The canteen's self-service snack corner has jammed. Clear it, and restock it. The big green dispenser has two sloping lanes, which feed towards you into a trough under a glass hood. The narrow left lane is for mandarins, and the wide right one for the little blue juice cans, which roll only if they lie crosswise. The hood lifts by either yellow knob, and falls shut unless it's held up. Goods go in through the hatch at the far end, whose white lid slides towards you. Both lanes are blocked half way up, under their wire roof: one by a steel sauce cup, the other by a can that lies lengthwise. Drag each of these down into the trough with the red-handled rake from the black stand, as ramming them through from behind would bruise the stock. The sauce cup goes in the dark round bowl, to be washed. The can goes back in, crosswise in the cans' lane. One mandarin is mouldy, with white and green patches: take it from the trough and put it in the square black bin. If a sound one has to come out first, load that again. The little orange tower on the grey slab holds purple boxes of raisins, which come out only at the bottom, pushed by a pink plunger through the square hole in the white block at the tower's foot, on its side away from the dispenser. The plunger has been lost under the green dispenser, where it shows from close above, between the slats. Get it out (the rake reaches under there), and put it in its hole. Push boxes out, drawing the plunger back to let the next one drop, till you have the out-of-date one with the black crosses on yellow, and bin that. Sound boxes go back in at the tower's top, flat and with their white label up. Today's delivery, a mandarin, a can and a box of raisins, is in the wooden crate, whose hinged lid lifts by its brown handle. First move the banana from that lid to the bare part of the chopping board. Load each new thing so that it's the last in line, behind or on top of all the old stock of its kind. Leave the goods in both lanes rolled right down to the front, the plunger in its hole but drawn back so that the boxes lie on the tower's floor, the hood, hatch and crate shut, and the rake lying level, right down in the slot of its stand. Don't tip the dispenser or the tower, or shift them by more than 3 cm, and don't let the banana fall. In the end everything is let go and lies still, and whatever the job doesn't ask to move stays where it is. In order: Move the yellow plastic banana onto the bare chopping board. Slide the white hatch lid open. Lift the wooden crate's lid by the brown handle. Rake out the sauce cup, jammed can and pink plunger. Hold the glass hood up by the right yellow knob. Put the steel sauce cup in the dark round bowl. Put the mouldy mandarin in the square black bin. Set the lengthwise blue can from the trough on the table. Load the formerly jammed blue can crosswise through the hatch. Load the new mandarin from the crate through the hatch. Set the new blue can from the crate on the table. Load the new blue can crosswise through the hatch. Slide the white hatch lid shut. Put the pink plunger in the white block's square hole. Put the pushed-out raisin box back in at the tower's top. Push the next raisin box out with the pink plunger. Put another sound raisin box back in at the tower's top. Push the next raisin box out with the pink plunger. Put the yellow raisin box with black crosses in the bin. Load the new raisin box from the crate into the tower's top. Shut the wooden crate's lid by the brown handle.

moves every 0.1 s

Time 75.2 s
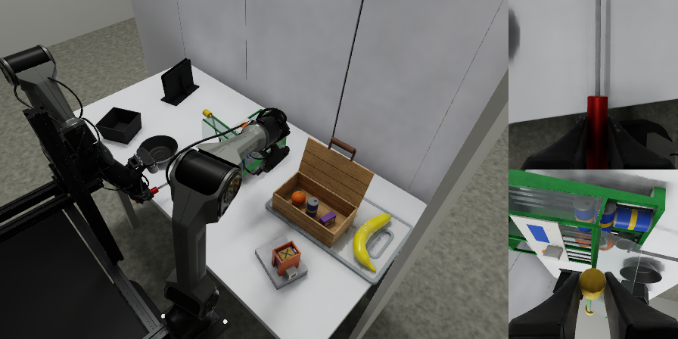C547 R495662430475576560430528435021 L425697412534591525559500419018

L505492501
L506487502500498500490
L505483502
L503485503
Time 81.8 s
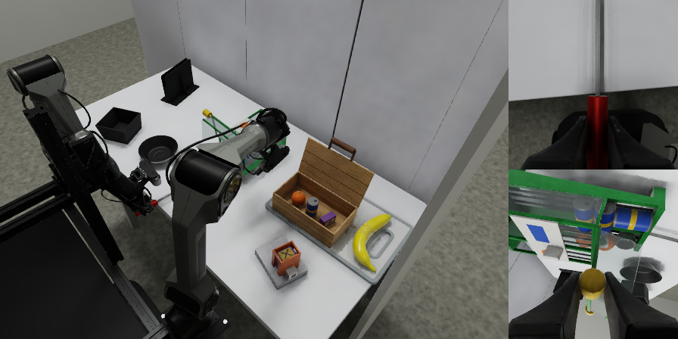C547 R495662430475576560429528435021 L426705407526594522564500423018

L539497518500495500490
L526497513
L525497516
L528497520
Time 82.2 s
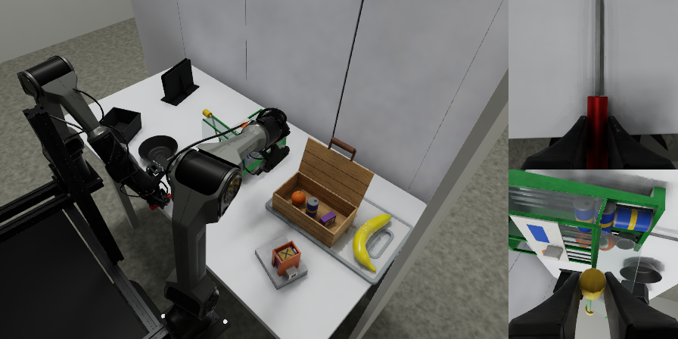C547 R495662430475576560429528435021 L435705414525594523568501426018

L525497518
L527497519499502499490
L530497521499503498490
L524497515499502498490
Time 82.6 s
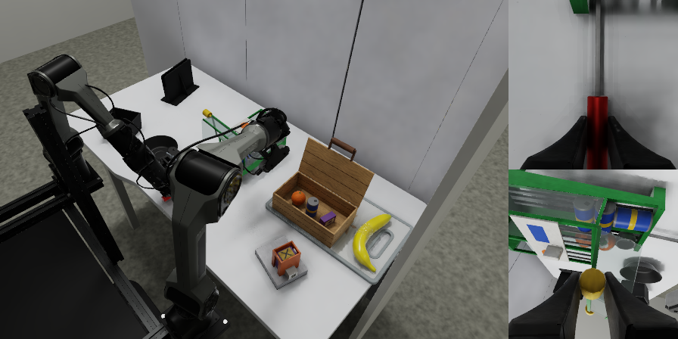C547 R495662430475576560429528435021 L442705422524594524568501426018

L523497516499504498490
L524496518499506498490
L526496520499510498490
L525496521499512498490
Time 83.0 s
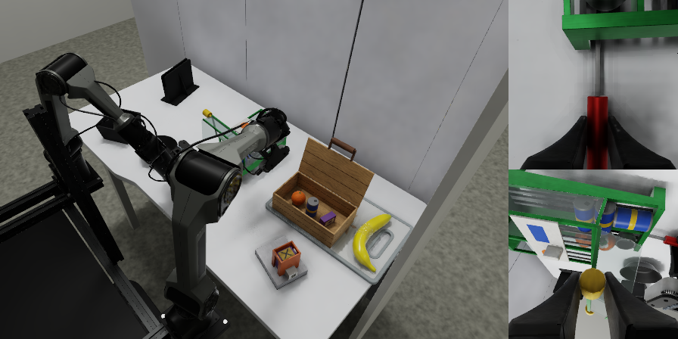C547 R495662430475576560429528435021 L447705428525594523564501424018

L517496512499513498490
L510497504499512498490
L500497493499508499490
L492497485499505499490
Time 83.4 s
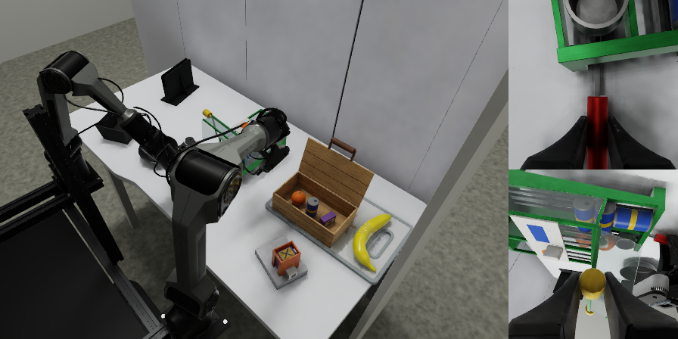C547 R495662430475576560429528435021 L450706432528594519555501416018

L484497484499505499490
L481497485499505499490
L486497489499505499490
L489497491499505498490
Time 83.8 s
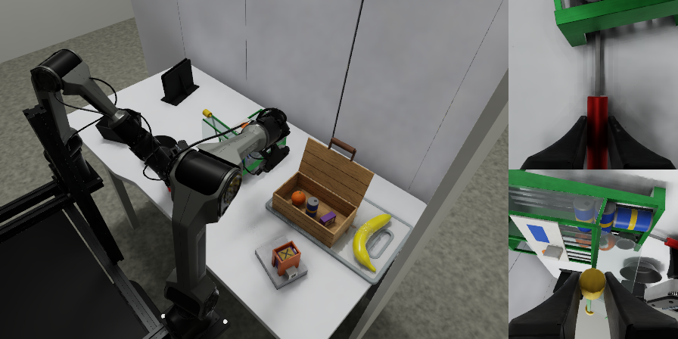C547 R495662430475576560429528435021 L444706429528594518551502414018

L490497493499505498490
L491497493499505498490
L492496494499504498490
L494496494499504498490
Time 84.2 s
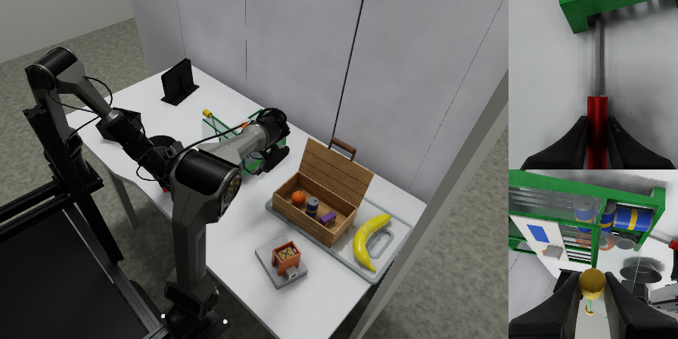C547 R495662430475576560429528435021 L440706428529594517548502412018

L494496494499504498490
L495496493498504498490
L496496494498503498490
L499496494499503498490
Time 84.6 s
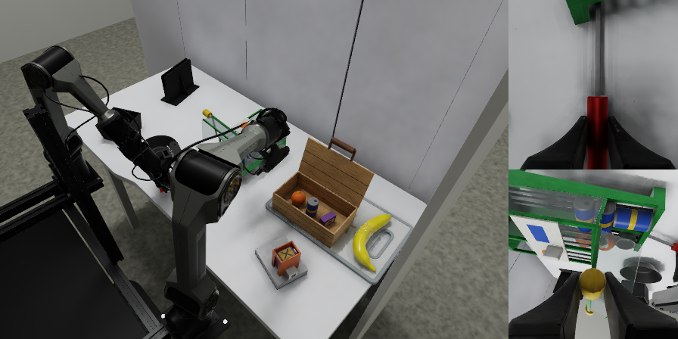C547 R495662430475576560429528435021 L438706428529594516546501411018

L501496495
L502496495
L502496495
L502496495
L502496495
L503496495
L502495496
L502495496
L503496496
L503496496
L503495496
L503495496
L503496496
L503496496
L503495492498498499490
L503495489498495499490
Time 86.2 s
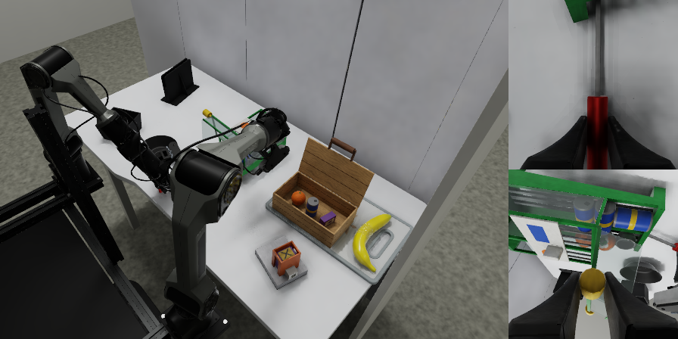C547 R495662430475576560429528435021 L438706427529594516545501411018

L507495484498488499490
L511495482498481500490
L516496484498477500490
L519496486499475500490
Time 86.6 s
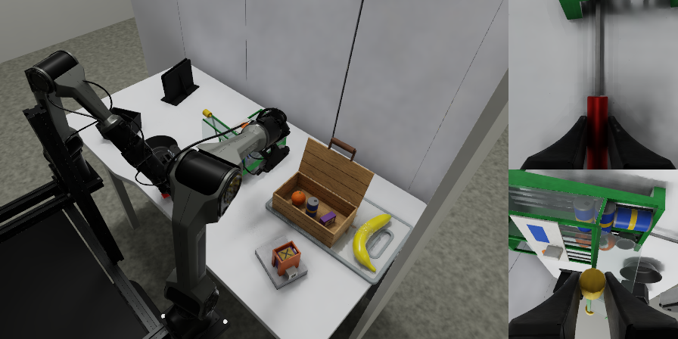C547 R495662430475576560429528435021 L441705422526594520561499421018

L522496490499475500490
L525496493499476500490
L527496499499478500490
L529496504499479500490
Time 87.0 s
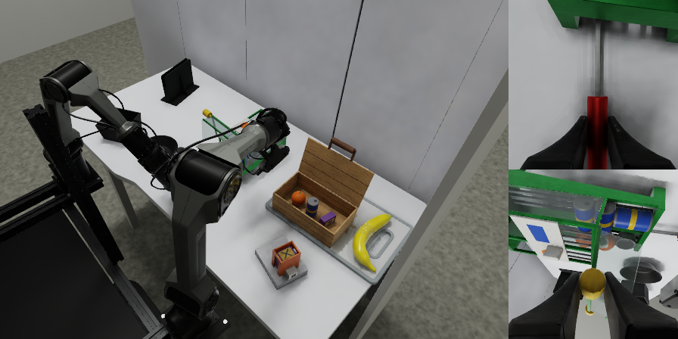C547 R495662430475576560429528435021 L450706420521594525578499438018

L528495510500484500490
L527495514500489501490
L524495516500494501490
L523496516500498500490
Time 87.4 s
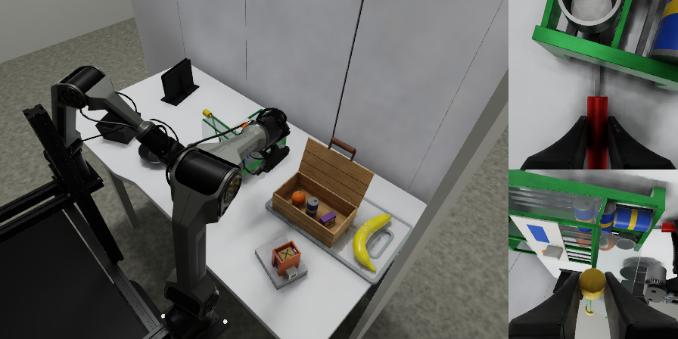C547 R495662430475576560429528435021 L458706424518594528585499448018

L517496512500505500490
L512496507500510500490
L506495501499516500490
L503495497499521499490
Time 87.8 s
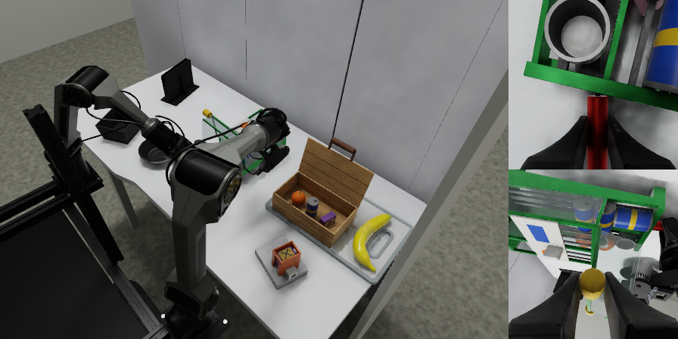C547 R495662430475576560429528435021 L461706429518595527582502442018

L497496496499523498490
L493496495499523498490
L485496494499520498490
L480496494499518498490
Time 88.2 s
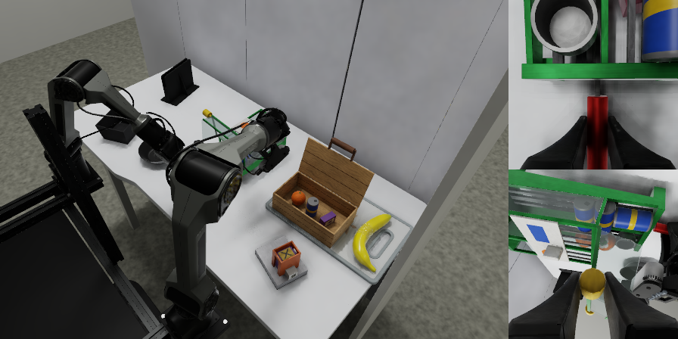C547 R495662430475576560429528435021 L457706429524595521565501424018

L476496494499516498490
L475496493500516499490
L475496493500516499490
L475496494499517498490
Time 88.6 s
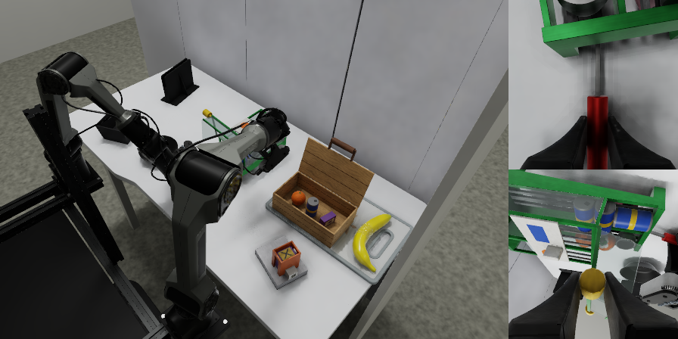C547 R495662430475576560429528435021 L447706429526595517553501415018

L476496497499518498490
L477496498499518498490
L477496504500519498490
L476497509500521498490
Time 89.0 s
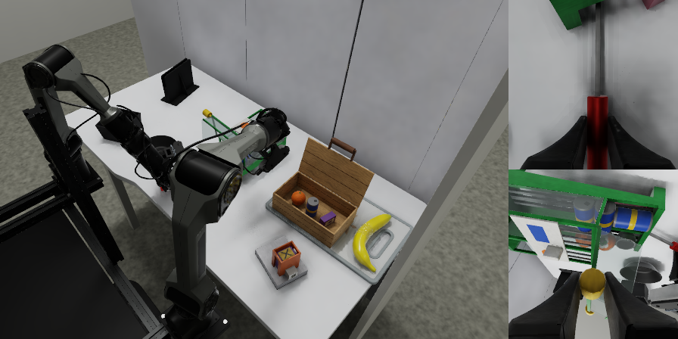C547 R495662430475576560429528435021 L438706429528595512535501406018

L476497512500522497490
L476497513500522497490
L478497511500522497490
L480497509500521498490
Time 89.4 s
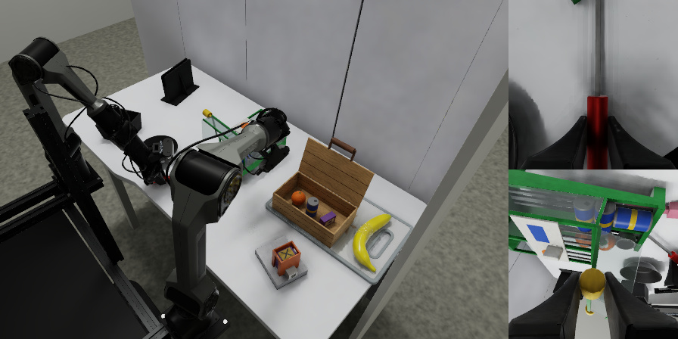C547 R495662430475576560429528435021 L429706435530595505512502401018

L481497503500520498490
L481497498500519497490
L480497490499515497490
L480497484499511498490
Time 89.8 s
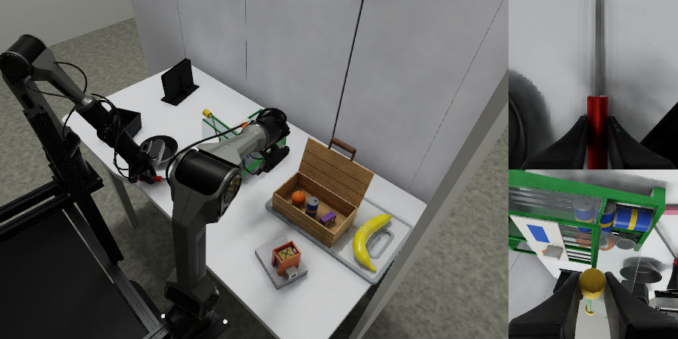C547 R495662430475576560429528435021 L421706435531595499493501400018

L481497478498508498490
L484496475497506498490
L489496480498504498490
L491496483498503499490
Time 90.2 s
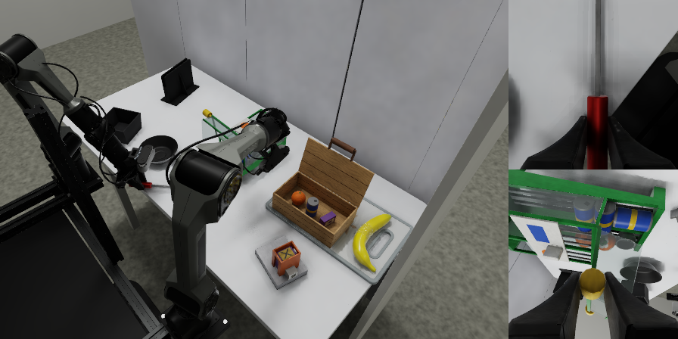C547 R495662430475576560429528435021 L415706428531595495487499401018

L492497485
L492497486499503499490
L494497488
L495497490
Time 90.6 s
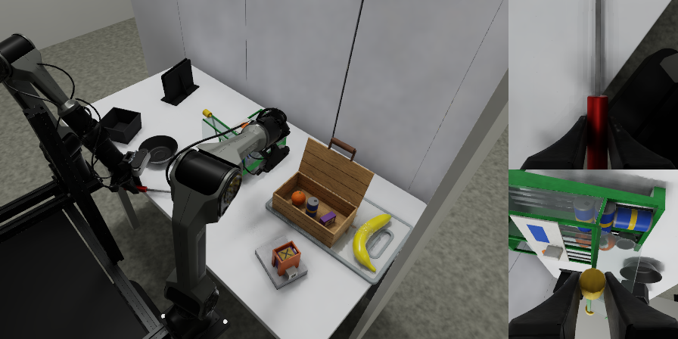C547 R495662430475576560429528435021 L412706424530595494484499401018

L497497493
L497497493500501499490
L497497493
L496497492500502499490
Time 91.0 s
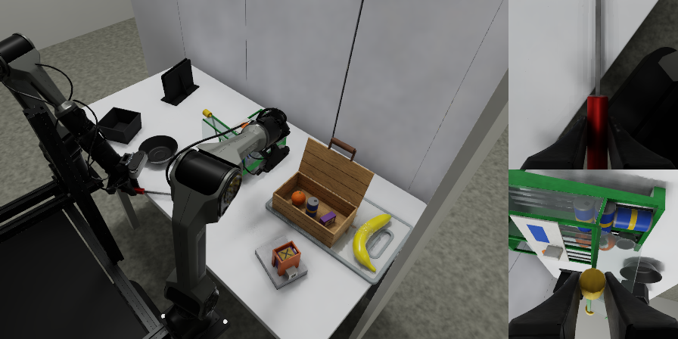C547 R495662430475576560429528435021 L411706422530595494484499401018

L497498493
L499498495
L501497497
L501497498
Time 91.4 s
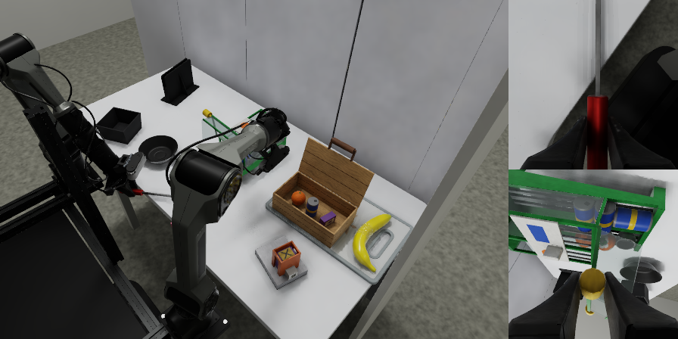C547 R495662430475576560429528435021 L410706422530595494483499401018

L501498498
L501497498
L501497498
L501497498
L501498498
L501498498
L501498498
L501497498
L501497498
L501498498
L501498498
L501498498
L503496500
L505495501
L507489505501500498490
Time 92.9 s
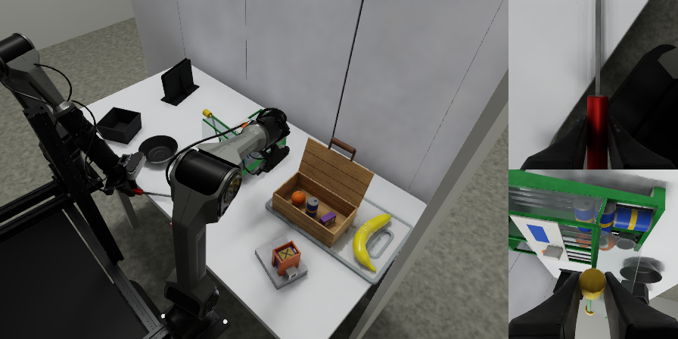C547 R495662430475576560429528435021 L410706422530595494482500402018

L510482507501499497490
L511468505500499497490
L509458503
L505453502498499496490
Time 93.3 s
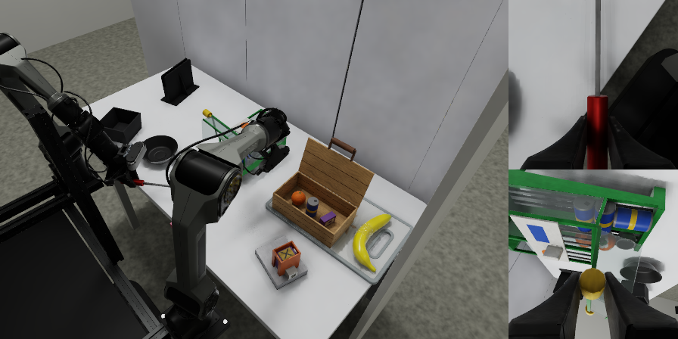C547 R495662430475576560429528435021 L412697425532595496482502402018

L501452503496499493490
L500455507494496487490
L501458510494494483490
L503460515494490481490
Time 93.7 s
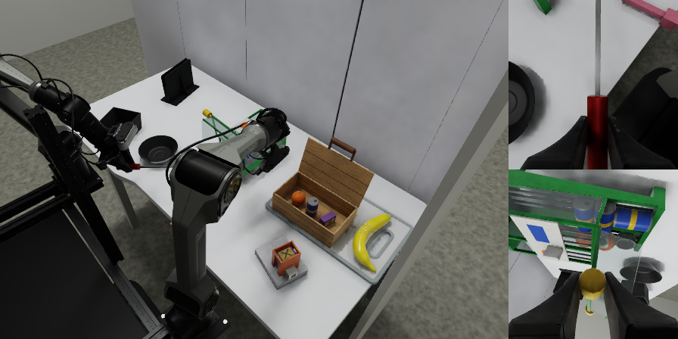C547 R495662430475576560429528435021 L412684428545589494488500401018

L504461519495488481490
L505461525497485483490
L506461529498483484490
L509460534499480487490
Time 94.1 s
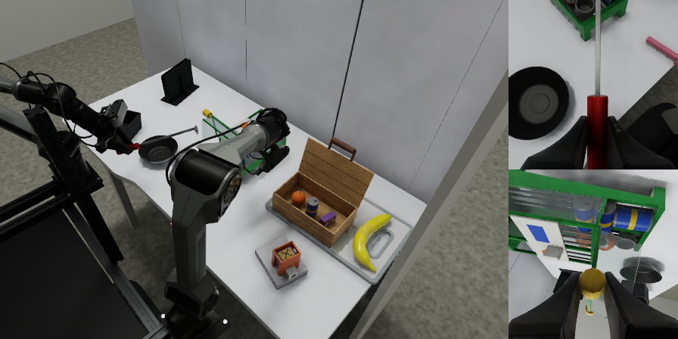C547 R495662430475576560429528435021 L412674438560580503507499400018

L510460537500479490490
L509463538500480494490
L509467538500481496490
L508476528500486498490
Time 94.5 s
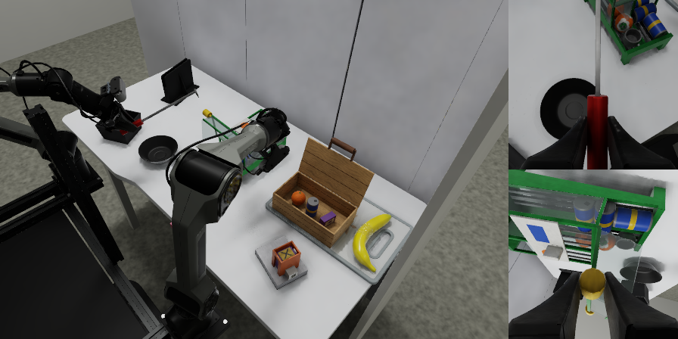C547 R495662430475576560429528435021 L414664451561577519531499405018

L507480529499486499490
L507480534499485500490
L507481533500486501490
L507483533499487501490
